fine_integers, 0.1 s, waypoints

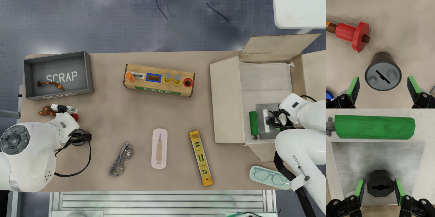R 498 -459 36, 0 -1 -100, 100 4 0, 59. L 423 348 69, 0 0 -100, 1 -100 0, 87. Camera 445 -2 904, 11 1 -99, 1 -100 -1
49830,-45887,3623,21649,22585,-120,5857,42263,34753,6886,31372,214,3,8673

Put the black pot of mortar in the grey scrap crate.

49559,-45335,8661,21620,22594,-155,5760,42346,34775,5690,31390,211,-2,8690
